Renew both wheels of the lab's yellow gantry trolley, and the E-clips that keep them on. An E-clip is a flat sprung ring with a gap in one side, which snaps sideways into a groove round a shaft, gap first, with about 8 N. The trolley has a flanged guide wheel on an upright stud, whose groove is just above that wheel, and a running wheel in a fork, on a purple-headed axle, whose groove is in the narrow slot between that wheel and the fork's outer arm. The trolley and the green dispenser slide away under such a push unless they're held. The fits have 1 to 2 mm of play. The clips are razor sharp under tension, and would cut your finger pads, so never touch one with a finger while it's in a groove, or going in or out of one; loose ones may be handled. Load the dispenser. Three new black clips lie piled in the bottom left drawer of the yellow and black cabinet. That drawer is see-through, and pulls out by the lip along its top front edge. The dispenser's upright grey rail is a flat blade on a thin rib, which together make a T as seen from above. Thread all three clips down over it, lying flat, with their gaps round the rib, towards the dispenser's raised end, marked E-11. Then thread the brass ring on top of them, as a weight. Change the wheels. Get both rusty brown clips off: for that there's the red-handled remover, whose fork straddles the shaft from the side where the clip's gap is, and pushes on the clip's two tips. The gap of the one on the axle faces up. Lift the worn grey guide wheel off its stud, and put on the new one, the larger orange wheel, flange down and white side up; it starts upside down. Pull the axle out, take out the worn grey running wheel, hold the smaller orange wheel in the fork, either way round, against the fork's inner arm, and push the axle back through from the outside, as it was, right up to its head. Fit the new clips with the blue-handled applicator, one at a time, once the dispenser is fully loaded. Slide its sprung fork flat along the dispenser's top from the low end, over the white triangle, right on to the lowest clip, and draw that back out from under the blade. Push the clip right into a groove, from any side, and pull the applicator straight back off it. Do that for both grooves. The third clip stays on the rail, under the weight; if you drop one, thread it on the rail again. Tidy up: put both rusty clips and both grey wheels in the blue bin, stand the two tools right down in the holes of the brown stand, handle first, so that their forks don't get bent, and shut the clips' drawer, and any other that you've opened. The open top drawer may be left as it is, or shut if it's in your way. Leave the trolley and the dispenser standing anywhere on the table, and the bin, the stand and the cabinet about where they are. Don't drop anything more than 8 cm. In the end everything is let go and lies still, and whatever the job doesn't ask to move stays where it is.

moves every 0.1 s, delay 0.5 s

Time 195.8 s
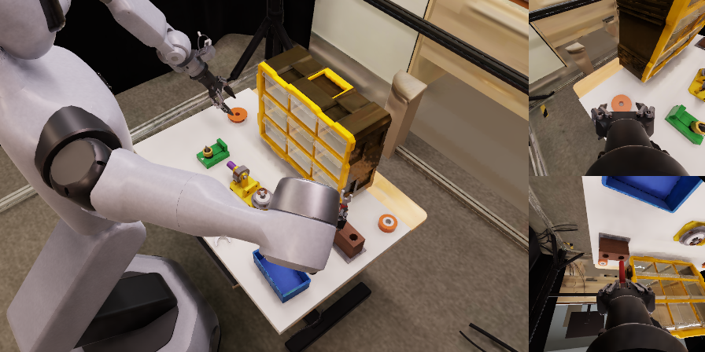C551 R552746420551558564422499562018e510625326 L473772544557582498496500400087e381636530

R499508501 L504513499
R499507500e499512493 L503510498
R500502500e496511487 L504508499
L505508500
L505509498
L503506499
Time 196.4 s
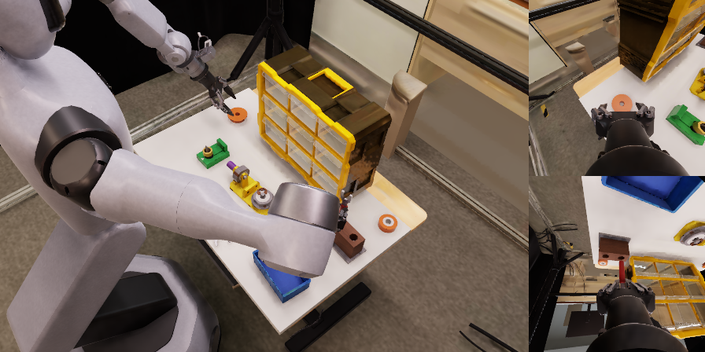C551 R552748420551557564421500562018e510627325 L473775545557582498496500400087e382637530

Re497508491 L503505498
Re496509489 L503505498
L504506497
L504507498
L503505498
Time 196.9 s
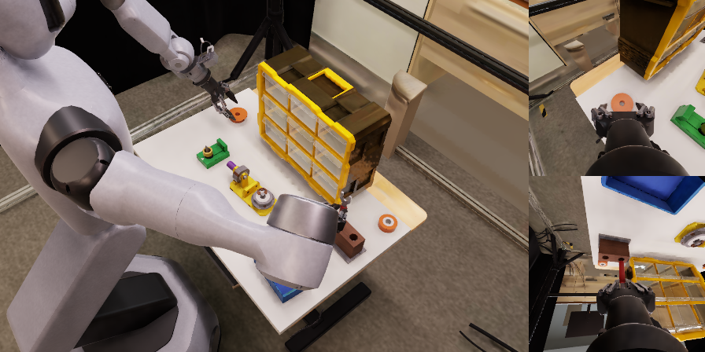C551 R552748420551557565421500562018e509630322 L475779545557582498496501400087e385641529

L502502498499500500460
Re499504496 L502499498499500500460
Re499504496 L502499499500501500460
L501499499500501500460
L501499498500500499460
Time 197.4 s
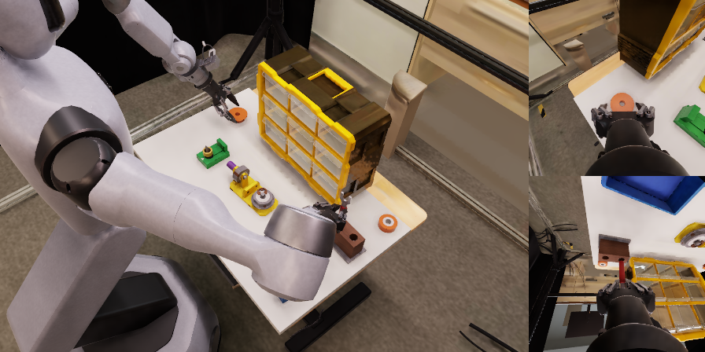C551 R552748420550557565421500562018e508632320 L476782545557582498496501400087e386643529

L501500498500500499460
L501500498
hold
hold
hold
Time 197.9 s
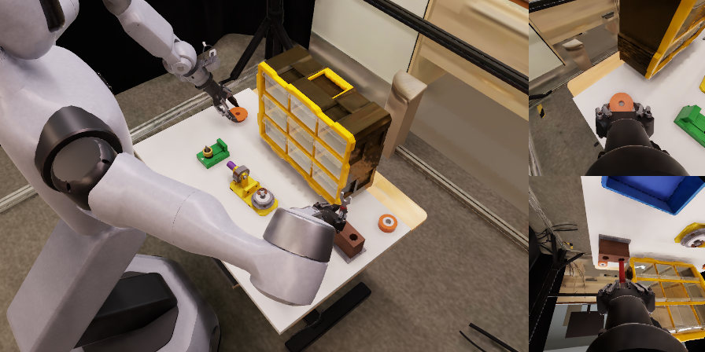C551 R552748420551557565421500562018e508632319 L476782544557582498496500400072e387644529

R500503501
R500506501
R500505500
R500505500
R500506501e500509499
R500505501e499509496
R500502499
